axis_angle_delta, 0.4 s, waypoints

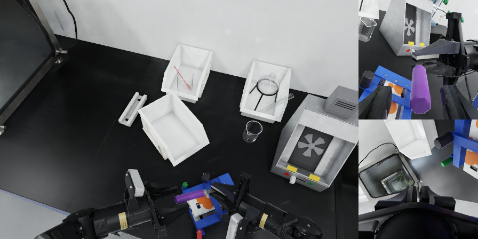R 370 -49 169, 31 89 -32, -53 -11 -84, 3. L 314 37 193, 59 -79 -18, -63 -59 50, 43. Camera 171 -8 790, 51 16 -84, 30 -95 1

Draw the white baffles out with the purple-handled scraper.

right rotation: -0.23 -0.95 0.22 0.1; gripper: 0.0
left position: 0.5 -1.1 -0.2; rotation: 0.72 -0.58 -0.38 0.6; gripper: 4.4
